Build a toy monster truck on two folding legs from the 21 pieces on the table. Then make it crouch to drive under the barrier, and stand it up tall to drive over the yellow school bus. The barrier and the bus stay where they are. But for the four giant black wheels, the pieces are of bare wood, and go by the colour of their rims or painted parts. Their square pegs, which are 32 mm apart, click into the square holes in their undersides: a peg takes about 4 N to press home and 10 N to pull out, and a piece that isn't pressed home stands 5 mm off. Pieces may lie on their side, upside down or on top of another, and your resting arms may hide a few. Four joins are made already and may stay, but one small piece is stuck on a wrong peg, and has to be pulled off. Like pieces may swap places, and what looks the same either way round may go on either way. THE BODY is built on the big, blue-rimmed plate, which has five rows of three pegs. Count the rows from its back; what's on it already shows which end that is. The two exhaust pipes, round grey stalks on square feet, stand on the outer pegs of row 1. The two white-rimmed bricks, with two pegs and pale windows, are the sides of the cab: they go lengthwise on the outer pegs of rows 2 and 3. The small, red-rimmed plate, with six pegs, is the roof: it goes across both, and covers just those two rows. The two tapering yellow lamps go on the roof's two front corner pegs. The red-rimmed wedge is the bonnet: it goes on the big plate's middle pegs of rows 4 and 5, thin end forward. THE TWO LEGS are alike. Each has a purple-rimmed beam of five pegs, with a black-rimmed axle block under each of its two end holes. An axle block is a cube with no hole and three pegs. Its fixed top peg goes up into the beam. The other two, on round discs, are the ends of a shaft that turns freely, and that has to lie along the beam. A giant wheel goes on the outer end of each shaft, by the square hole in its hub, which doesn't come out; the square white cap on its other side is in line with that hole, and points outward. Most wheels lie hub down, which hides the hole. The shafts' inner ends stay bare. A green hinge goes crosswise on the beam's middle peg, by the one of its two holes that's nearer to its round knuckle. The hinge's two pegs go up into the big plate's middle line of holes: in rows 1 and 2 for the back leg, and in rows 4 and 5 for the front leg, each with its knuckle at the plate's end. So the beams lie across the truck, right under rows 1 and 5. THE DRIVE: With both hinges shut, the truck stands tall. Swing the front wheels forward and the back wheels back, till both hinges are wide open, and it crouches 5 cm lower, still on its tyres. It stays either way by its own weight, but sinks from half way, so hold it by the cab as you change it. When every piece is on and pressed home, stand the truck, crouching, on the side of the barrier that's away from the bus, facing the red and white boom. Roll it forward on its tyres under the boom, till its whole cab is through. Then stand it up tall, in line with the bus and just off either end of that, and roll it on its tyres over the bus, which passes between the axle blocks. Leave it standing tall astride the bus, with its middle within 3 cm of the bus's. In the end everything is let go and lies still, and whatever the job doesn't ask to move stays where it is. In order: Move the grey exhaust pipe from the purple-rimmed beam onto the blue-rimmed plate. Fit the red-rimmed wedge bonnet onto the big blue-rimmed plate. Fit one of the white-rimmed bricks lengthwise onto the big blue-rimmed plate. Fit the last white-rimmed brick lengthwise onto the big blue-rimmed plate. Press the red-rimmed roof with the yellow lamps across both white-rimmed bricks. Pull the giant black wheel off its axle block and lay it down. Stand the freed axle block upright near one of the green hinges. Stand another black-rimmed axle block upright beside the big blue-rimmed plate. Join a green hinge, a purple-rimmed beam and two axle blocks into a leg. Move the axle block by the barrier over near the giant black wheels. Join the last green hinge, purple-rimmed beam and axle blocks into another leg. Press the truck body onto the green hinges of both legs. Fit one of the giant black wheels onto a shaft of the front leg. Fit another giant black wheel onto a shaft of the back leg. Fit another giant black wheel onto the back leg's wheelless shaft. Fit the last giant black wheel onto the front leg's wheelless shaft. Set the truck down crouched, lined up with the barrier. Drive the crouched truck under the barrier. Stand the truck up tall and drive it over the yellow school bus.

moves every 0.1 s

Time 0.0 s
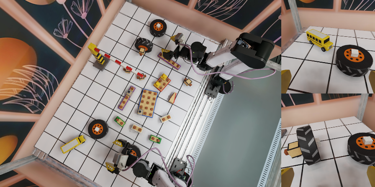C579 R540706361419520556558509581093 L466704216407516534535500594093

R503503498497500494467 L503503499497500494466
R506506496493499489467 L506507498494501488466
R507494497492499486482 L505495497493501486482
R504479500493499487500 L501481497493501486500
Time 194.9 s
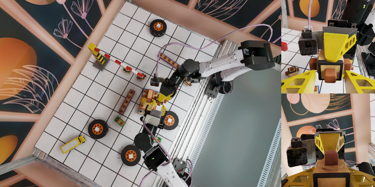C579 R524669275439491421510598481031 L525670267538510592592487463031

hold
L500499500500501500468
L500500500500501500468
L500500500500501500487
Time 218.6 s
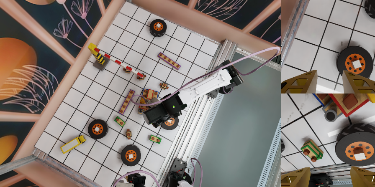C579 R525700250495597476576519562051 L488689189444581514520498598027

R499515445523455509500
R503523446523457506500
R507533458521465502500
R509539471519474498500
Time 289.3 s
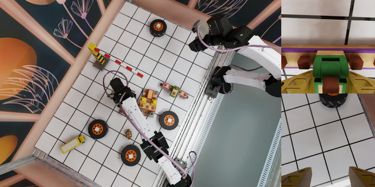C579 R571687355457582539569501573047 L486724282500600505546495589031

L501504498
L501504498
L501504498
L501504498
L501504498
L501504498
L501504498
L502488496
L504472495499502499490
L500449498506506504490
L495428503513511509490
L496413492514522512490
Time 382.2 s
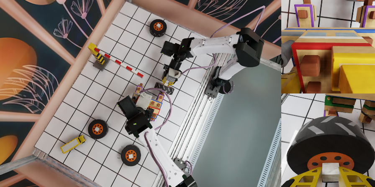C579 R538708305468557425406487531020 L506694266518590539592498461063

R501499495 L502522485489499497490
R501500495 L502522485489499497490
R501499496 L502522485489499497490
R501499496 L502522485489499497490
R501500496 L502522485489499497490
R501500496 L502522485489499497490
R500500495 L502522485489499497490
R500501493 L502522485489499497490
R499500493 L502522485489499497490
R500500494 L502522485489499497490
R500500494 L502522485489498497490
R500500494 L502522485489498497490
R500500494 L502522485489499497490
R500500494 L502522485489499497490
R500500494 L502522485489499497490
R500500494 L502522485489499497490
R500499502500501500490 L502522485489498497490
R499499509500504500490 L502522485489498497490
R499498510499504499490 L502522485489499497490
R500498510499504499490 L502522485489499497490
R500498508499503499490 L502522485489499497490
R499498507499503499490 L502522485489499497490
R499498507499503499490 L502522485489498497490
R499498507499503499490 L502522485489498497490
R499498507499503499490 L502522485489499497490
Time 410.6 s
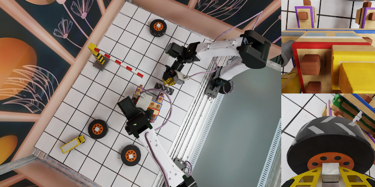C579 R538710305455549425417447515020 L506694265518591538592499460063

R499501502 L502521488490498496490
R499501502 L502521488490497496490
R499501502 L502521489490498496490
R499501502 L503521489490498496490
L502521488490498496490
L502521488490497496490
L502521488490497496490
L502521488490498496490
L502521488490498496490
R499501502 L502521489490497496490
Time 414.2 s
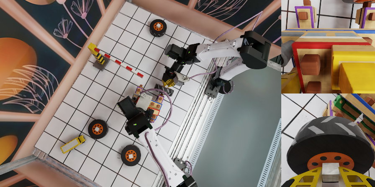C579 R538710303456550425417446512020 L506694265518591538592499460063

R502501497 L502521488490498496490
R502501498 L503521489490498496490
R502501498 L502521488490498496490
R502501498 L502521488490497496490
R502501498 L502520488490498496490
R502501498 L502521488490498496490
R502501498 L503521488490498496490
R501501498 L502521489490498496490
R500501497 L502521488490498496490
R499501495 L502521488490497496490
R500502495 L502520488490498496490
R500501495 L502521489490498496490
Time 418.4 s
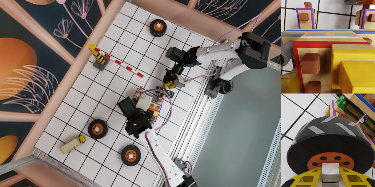C579 R539713301455547424418445514020 L506695264517592536592498460063

R495502506497503501490 L502518493492497496490
R494502506498503501490 L502518493492497496490
R494502506 L501518493492497496490
R495502506 L502518493492497496490
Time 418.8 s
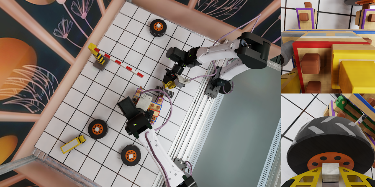C579 R539713301454546424418444515020 L506695264517592536592498460063

R496502506 L502518493492497496490
R496502506 L502518493492497496490
R496501506 L501518493492497496490
R497501505 L501518493492497496490
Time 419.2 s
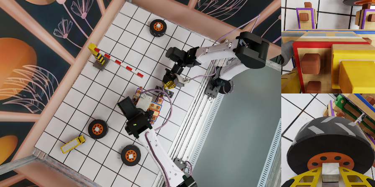C579 R539714301454545423418445516020 L506695264517592536592498460063

R497500504 L502518493492497496490
R498499503 L502518493492497496490
R498499503 L502518493492497496490
R498499502 L501518493492497496490
R498499502 L502518493492497496490
R498499502 L502518493492498496490
R498499502 L502518493492498496490
R499499501 L502518493492498496490
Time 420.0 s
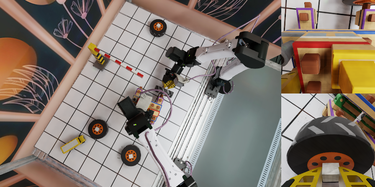C579 R538714302453545424419445517020 L506695264517592536592498460063

L502518493492498496490
L502518493492498496490
L502518493492498496490
L502518493492498496490
L502518493492498496490
L502518493492498496490
L502518493492498496490
L502518493492498496490
L502518493492498496490
R498499502 L502518493492498496490
R497499503 L502518493492498496490
R498499503 L502518493492498496490
R500501502 L502518493492498496490
R502503500 L502518493492498496490
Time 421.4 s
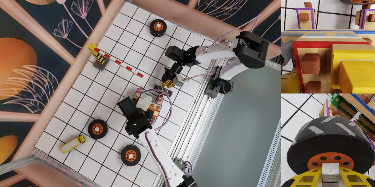C579 R537713302452544424420443517020 L506695264517592536592498460063

R503503500 L502518493492498496490
R503503500 L502518493492498496490
R502503500 L502518493492498496490
R501502500 L502518493492498496490
R501502499 L502518493492498496490
L502518493492498496490
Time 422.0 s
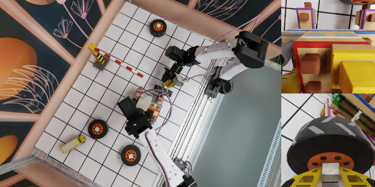C579 R537713303453545424419444517020 L506695264517592536592498460063

L502518493492498496490
L502518493492498496490
R502501499 L502518493492498496490
R504501499 L502518493492498496490
R504501499 L502518493492498496490
R504501499 L502518493492498496490
R503501499 L502518493492498496490
R503501499 L502518493492498496490
R503501499 L502518493492498496490
R503501499 L502518493492498496490
R503501499 L502518493492498496490
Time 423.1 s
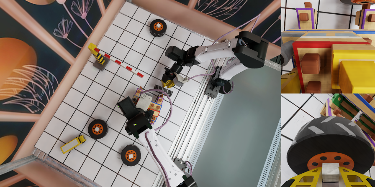C579 R537713302453545424419444517020 L506695264517592536592498460063

R503501499 L502518493492498496490
R502500499 L502518493492498496490
L502518493492498496490
L502518493492498496490
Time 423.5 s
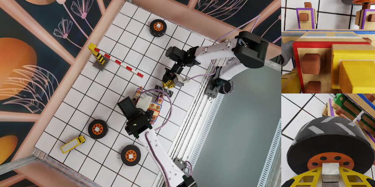C579 R538714302453545424419444517020 L506695264517592536592498460063

R500498500 L502518493492498496490
R499498500 L502518493492498496490
L502518493492498496490
L502518493492498496490
L502518493492498496490
R499499500 L502518493492498496490
R499499500 L502518493492498496490
L502518493492498496490
R498499501 L502518493492498496490
R498499501 L502518493492498496490
R498499501 L502518493492498496490
R498498501 L502518493492498496490
R498498501 L502518493492498496490
R498498501 L502518493492498496490
R498498501 L502518493492498496490
R498498501 L502518493492498496490
R498498501 L502518493492498496490
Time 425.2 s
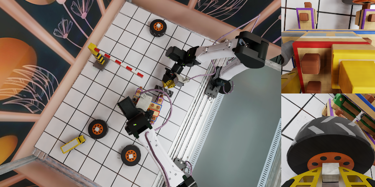C579 R538713302453545424419444517020 L506695264517592536592498460063

R498499501 L502518493492498496490
L502518493492498496490
L502518493492498496490
L502518493492498496490
L502518493492498496490
R501501496500499499490 L502518493492498496490
R502502493500498499490 L502518493492498496490
R502502493 L502518493492498496490
R501502495 L502518493492498496490
R500502493499497499490 L502518493492498496490
R499503491499497499490 L502518493492498496490
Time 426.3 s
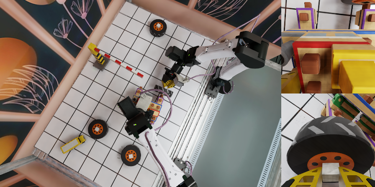C579 R538713302453545424419443516020 L506695264517592536592498460063

R499503492499497499490 L502518493492498496490
R501505493499497498490 L502518493492498496490
R501505495 L502518493492498496490
R501505495 L502518493492498496490
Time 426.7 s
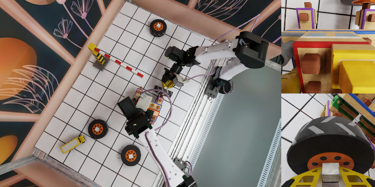C579 R537712302454545423419443516020 L506695264517592536592498460063

R502506494 L502518493492498496490
R502507494 L502518493492498496490
R502506495 L502518493492498496490
R502504495 L502518493492498496490
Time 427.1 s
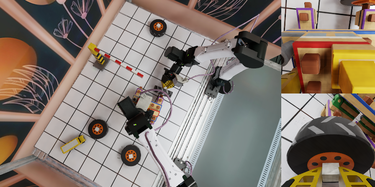C579 R537713302454545423419444516020 L506695264517592536592498460063

R502504495 L502518493492498496490
R502504495 L502518493492498496490
R502501500500499500490 L502518493492498496490
R501499505500500500490 L502518493492498496490
R502501504504497510490 L502518493492498496490
R503504503507493520490 L502518493492498496490
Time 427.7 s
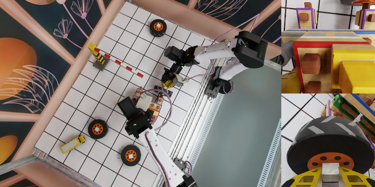C579 R537713302454545423420441513020 L506695264517592536592498460063

R504504501506494518490 L502518493492498496490
R504504500504496513490 L502518493492498496490
R502502500502498508490 L502518493492498496490
R502501500501499506490 L502518493492498496490
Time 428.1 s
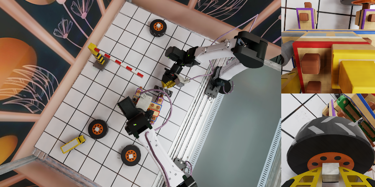C579 R537713302453544423426433507020 L506695264517592536592498460063

R503502500500499504490 L502518493492498496490
R504502499499499503490 L502518493492498496490
R503502500 L502518493492498496490
L502518493492498496490
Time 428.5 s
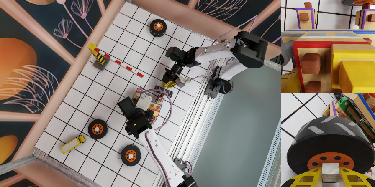C579 R538714302452542423428431507020 L506695264517592536592498460063

L502518493492498496490
L502518493492498496490
L502518493492498496490
L502518493492498496490
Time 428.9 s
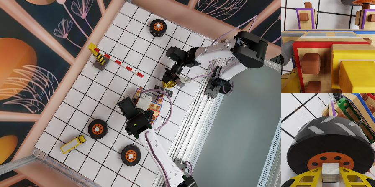C579 R538714302452541423429430507020 L506695264517592536592498461063

L502518493492498496490
R501501496500499499490 L502518493492498496490
R502501492500498499490 L502518493492498496490
R502501493 L502518493492498496490
R501500494 L502518493492498496490
R500500495 L502518493492498496490
R500500496 L502518493492498496490
R500500496 L502518493492498496490
R500500496 L502518493492498496490
R500500496 L502518493492498496490
R500500496 L502518493492498496490
R500500496 L502518493492498496490
R500499497 L502518493492498496490
R499498497 L502518493492498496490
R499498497 L502518493492498496490
R498497497 L502518493492498496490
R498497497 L502518493492498496490
R498497497 L502518493492498496490
R498497497 L503518493492498496490
R498497497 L502518493492498496490
R498497497 L502518493492498496490
R498497497 L502518493492498496490
R498497497 L502518493492498496490
R498497497 L502518493492498496490
R497496497 L502518493492498496490
R496495497 L502518493492498496490
R496494497 L502518493492498496490
R495493497 L502518493492498496490
R495493497 L502518493492498496490
R495493497 L502518493492498496490
R495493497 L502518493492498496490
R495493497 L502518493492498496490
R495493497 L502518493492498496490
R495493497 L502518493492498496490
R495493497 L502518493492498496490
R495493497 L502518493492498496490
R497494496499498501490 L503518493492498496490
R498494496498497503490 L502518493492498496490
R496491497499498505490 L502518493492498496490
R493488498499498506490 L502518493492498496490
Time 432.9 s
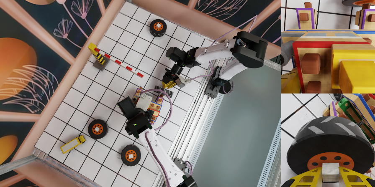C579 R538714301452541422429429506020 L506695264517592536592498461063

R494489498499498506490 L502518493492498496490
R495490499499498505490 L502518493492498496490
R495490500499499504490 L502518493492498496490
R495490500498499504490 L502518493492498496490
R495490500499499504490 L502518493492498496490
R495490500499499504490 L502518493492498496490
R495490500499499504490 L502518493492498496490
R495490500499499504490 L502518493492498496490
R496491500499499504490 L502518493492498496490
R496491500499499504490 L502518493492498496490
R496491500499499504490 L502518493492498496490
R496491500499499504490 L502518493492498496490
R496491500499499504490 L502518493492498496490
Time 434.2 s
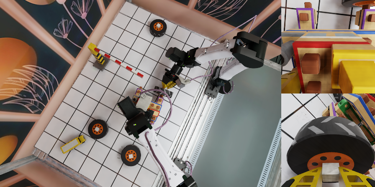C579 R537714301452541422430429506020 L506695264517592536592498461063

R498496496499499501490 L503519493492498496490
R501503492499500497490 L504521492491498496490
R504505486498499495490 L506523491490499495490
R506505483498498494490 L508526491490499495490
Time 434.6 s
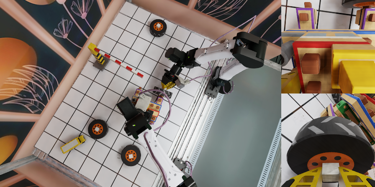C579 R536713300452540422430429506020 L505695264518592536592497462063

R509505482497497495490 L509528490489500494490
R512504481496495495490 L511529489488500494490
R512504482496495496490 L511529490488500494490
R512504484496496497490 L510529490488500494490
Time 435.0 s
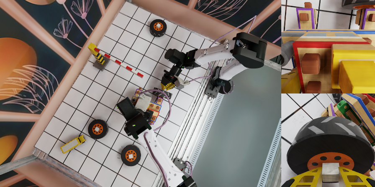C579 R536713299453541422429430506020 L505695263518592536592497462063

R508504493498499498490 L506523492491499496490
R503504501501502499490 L502518495493499497490
R503504500 L502518495493499497490
R504504500 L503518495493499497490
R504504500 L503518495493499497490
R504504500 L503518495493499497490
R504504500 L503518495493499497490
R504504500 L503518495493499497490
R504504500 L503518495493499497490
R504504500 L503518495493499497490
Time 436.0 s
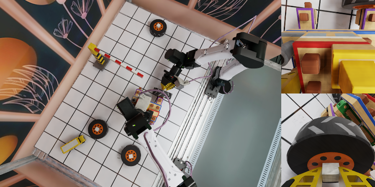C579 R536713299453541422429430507020 L505695263518592536592497462063

R502503499501500500523 L503518495493499497490
R501501499500500500523 L503518495493499497490
R501503500501500498516 L503518495493499497490
R503512504503503494500 L502518494493499497490
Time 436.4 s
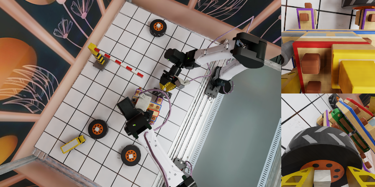C579 R535710298453536419432427506042 L505695264517592536593497462063

R511506510502502495500 L502518494493499497490
R519500516501500497500 L502518494493499497490
R511495531500504504500 L502518494493499497490
R501496544501510510500 L502518494493500497490
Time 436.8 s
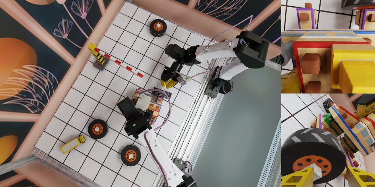C579 R535704303451528418439421509042 L505695264517592536593497463063

R487512559499521496500 L502518494493500497490
R476524569497530482500 L502518493493500497490
R468534576492536465500 L502517492494500497490
R466540580488540453500 L502517492495500497490
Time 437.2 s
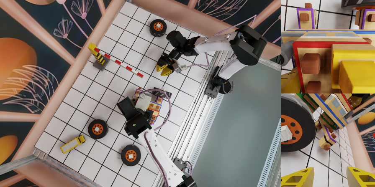C579 R526701321435524428441423526042 L505695264517592536593497463063

R469542582486543447500 L501517490496500496490
R476546583484545442500 L502517488498501495490
R487551580481547440500 L501516486499501495490
R496555577480548439500 L501516484501501494490
